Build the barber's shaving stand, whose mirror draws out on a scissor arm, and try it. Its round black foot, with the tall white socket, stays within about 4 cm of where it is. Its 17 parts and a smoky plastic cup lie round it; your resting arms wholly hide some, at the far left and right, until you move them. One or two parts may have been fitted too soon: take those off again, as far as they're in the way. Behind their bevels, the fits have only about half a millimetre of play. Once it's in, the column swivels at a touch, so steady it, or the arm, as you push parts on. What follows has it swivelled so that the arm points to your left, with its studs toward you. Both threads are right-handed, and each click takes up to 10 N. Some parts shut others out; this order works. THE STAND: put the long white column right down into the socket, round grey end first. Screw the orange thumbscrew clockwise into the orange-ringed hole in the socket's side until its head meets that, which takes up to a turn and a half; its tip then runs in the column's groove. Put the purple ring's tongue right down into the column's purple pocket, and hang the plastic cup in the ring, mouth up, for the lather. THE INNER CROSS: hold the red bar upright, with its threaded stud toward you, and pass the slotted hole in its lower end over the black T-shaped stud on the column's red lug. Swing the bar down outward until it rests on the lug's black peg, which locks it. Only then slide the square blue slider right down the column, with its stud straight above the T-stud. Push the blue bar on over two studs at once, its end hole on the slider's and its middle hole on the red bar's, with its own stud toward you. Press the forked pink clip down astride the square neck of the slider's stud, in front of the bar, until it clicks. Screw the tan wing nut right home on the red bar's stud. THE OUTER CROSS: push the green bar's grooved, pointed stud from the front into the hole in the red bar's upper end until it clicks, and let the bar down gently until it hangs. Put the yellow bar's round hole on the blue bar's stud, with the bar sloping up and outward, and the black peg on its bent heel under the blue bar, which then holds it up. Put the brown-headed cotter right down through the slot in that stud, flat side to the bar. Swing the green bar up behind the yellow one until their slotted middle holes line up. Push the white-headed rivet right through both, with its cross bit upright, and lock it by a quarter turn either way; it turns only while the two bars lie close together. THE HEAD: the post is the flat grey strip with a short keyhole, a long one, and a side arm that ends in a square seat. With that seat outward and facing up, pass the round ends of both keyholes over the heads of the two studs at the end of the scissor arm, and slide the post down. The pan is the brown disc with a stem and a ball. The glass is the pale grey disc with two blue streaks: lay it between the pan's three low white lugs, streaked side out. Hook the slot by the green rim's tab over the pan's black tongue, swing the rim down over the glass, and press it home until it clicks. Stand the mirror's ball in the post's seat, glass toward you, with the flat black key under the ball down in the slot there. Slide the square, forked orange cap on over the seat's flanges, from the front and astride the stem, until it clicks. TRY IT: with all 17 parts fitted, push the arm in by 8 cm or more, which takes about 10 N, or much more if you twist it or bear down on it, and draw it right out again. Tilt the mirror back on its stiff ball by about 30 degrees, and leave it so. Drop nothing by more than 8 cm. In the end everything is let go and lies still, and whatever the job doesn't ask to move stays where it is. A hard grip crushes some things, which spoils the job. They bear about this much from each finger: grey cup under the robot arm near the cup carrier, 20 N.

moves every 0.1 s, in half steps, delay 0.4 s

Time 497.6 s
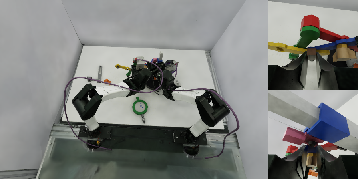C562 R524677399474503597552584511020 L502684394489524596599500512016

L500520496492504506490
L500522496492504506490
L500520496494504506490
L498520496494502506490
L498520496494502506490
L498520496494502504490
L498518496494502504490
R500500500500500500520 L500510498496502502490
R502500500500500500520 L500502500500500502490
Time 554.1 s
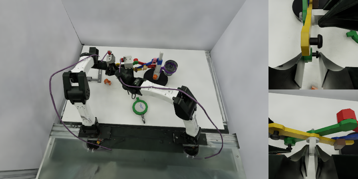C562 R487682390493530595600498508012 L474692393594534509509502400027

R507496510
R506496508
R506496508
R504496508
R504498508
R504496508
R504496506
R504498504 L500502496
R504498504 L500502496
R504498504 L500502496
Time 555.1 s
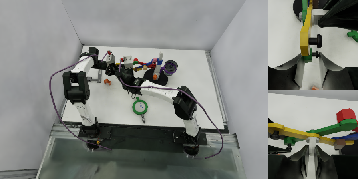C562 R487682390493530595600499507012 L474691393594534509509504400027

R506498504499502514490 L500502496
R508498504500502528490 L500502496
R510500503498502542490 L500502496
R514500501497500550490 L502502494
R516500501495498554490 L502502494
R516502501493498554490 L502502494
R516504501493500554490 L502502494
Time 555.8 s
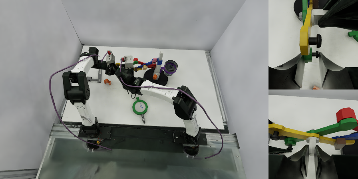C562 R487683391493529595600503506012 L474691393594534510509504400027

R518506501493500554490 L502502494
R518506501493500554490 L502502494
R520508501493500554490 L502502494
R520510501493500552490 L502502494
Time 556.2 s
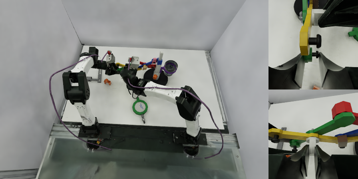C562 R487683391485527595596527507012 L474691393594534510509504400027

R520512501493500552490 L502502494
R522512501493502552490 L502502494
R522514501491502553490 L502502494
R522516501491502551490 L502502494
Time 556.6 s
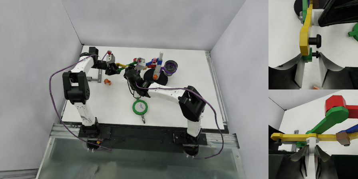C562 R487683391479525594588548507012 L474691393594534510509504401027

R524518501491502551490 L502502494
R524518501491502549490 L502502494
R524520501491502549490 L504502494
R524522501489502549490 L502502494
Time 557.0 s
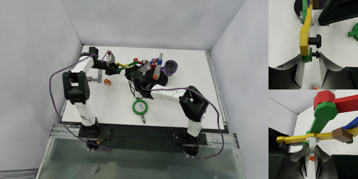C562 R487683391471519594570571507012 L474691394594534510509504401027

R524524501491504549490 L502502494
R524526503491506549490 L502502494
R524528503491506549490 L502502496
R522530503491506549490 L502502496
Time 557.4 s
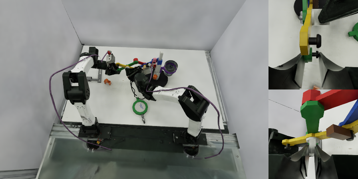C562 R487683391466513593550587506012 L474691393594534510509504400027

R522532503489506549490 L502502496
R522532503489506547490 L502502496
R522534505489504547490 L502502496
R522534505490504533490 L502502496
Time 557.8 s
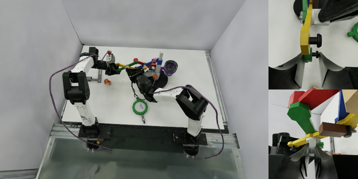C562 R488683391462506592527596504012 L474691393594534510509504400027

R522532503489504519490 L502502496
R522532503490506507490 L502502496
R522534503490506499490 L502502496
R522534503492506496490 L502502496
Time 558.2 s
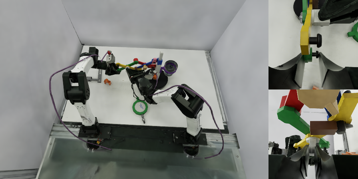C562 R488683391462499592503600503012 L474691393594534510509504400027

R522534503492506496490 L502502496
R522534503492506496490 L502502496
R522534503492506496490 L502502496
R522534503492506496490 L500502496
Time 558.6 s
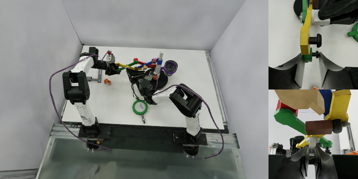C562 R488683391462497592496600502012 L474691393594534510509504400027

R522534505492506496490 L500502496
R522534503492506494490
R516526503494504496490 L500502498
R512518501496504498490 L500502502500500500490
R506510502498502498490 L500502502500500500525
R502504502500500500490 L500502502500500500525
R502504502 L500502502500500500523
R496508494 L499500510
R491512490 L493498512508500502500
R491512490 L487496511508500502500
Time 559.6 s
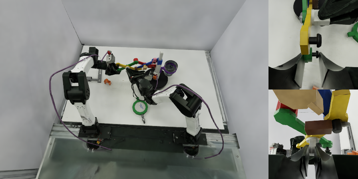C562 R488682391462496592495600502012 L474691393594534509509502400037

R491512490 L472490508508500502500
R491512490 L458486506506500502500
R491512490 L436478504
R491512490 L422476502502498504500
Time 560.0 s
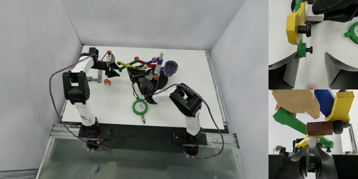C562 R489682392463495593494600503012 L474692392594534508509501400050

R491512490 L426490506494490508500
R491512490 L434500506487480515500
R492512492 L447512511481472523500
R494512492 L449516517480466529500
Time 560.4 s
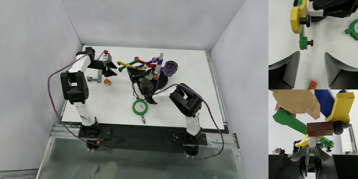C562 R489682392463495593494600503012 L468688392593534510510503401050

R494510492 L445518521478460535500
R496508494 L441518527478456537500
R496506494 L438524534478452537500
R498506496 L438530536476452537500
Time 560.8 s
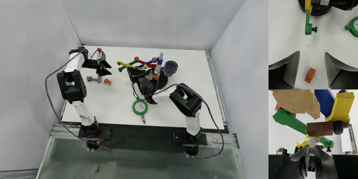C562 R489682392463495593494600503012 L459688392591537515518496402050

R498506496 L438532536476450537500
R498506496 L438528536478448539500
R498504496 L440526535480448539500
R498504496 L442524535480448541500
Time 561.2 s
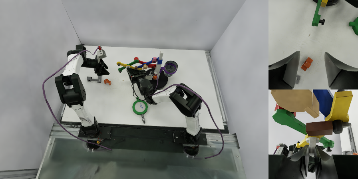C562 R489682392463496593494600502012 L455689393583551524535488407050

R498504496 L442524535480448541500
R498504498 L446526537480450541500
R498504498 L448524541482450541500
R500504498 L447524547484450541500
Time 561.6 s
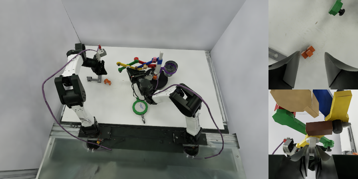C562 R489683392463496593494600502012 L448693395569565531555481419050

R498504498 L447526551484450541500
R500504498 L447534551484448541500
R498504498 L449538547482448541500
R498504498 L450538545482448541500
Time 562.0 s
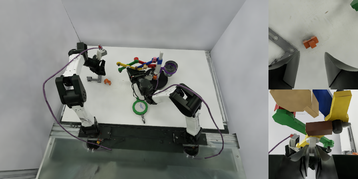C562 R489683392463496593494600502012 L444697395552579532572479434050

R498504498 L452536545482448541500
R500504498 L452536543482448541500
L454538539480448541500
L456538535480448541500
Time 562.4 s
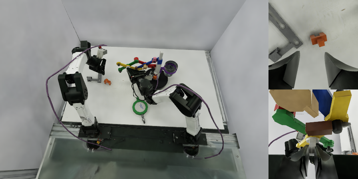C562 R489683392463496593494600502012 L440702398534589531586484452050

L460536532482450541500
L464534528484456539500
L465528526488462535500
L467522526492466531500
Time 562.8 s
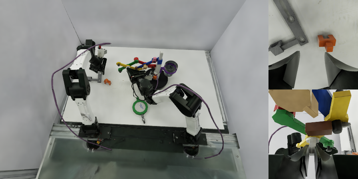C562 R489683392463496593494600502012 L436708401516596524595491471050

L469520524494470528500
L473518524496474528500
L475520523496476528500
L479520523495478526500
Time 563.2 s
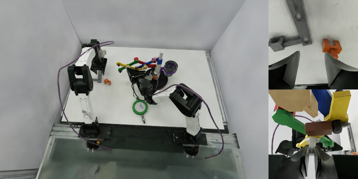C562 R489683392462496593494600502012 L434713403502599514599500489050

L479514523499484524500
L479510521501488520500
L479504519503492518500
L479502523505494518500
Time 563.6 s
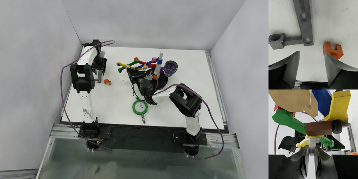C562 R489683392462496593494600502012 L433716404495600508600505499050

L479504525507496518500
L481506523507496518500
L483506521505496516500
L487504519507498512500
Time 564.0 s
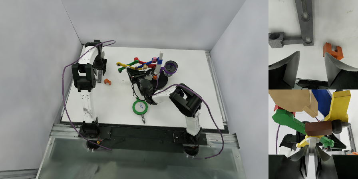C562 R489683392462496593494600502012 L433717403492600505600508503050

L489500517506498508500
L492498508504500504500
L496498504
hold
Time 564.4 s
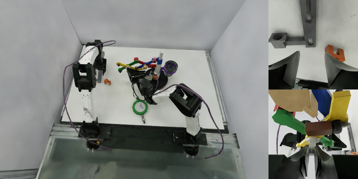C562 R489683392462496593494600502012 L432717405487599505599513504050

hold
hold
R496504498 L496520502
R492508496498498498490 L492544504
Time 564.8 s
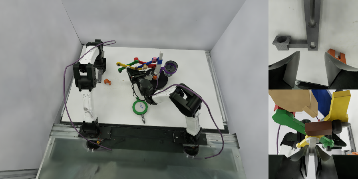C562 R489683392462496593494600502012 L431718406484598507599516505050

R485512491498494496490 L492556502
R483516491496492496490 L492566496
R479520487496490494490 L494566492494502498500
R473524483496488494490 L492560494
R467530480494486492490 L492546492
R463534476493484490490 L491532490
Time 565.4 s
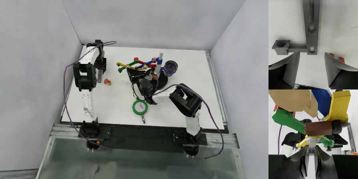C562 R489683392462496593494600502012 L431720408484598510599516506050

R456538472493482490490 L491524488
R450542469493478488490 L491520486494502498500
R452542471493480488490 L491520482492502498500
R452542471493480488490 L491520482492502498500
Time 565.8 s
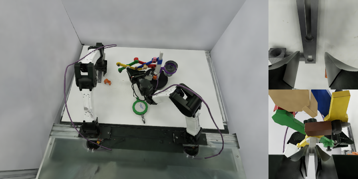C562 R489683392462496593494600502012 L431726409484598510599516506050

R452542471493480488490 L493518482492502498500
R452542471493480488490 L497512488
R452542471493480488490 L502506494
R454538472493480490490
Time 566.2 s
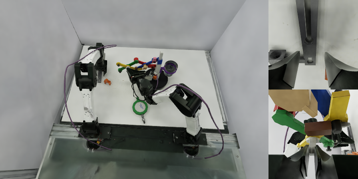C562 R488683391462496593494600502012 L431727410484598511599515506050

R467528482496486492490
R473520487496490494490
R480516493498492496490
R480516493498492496490
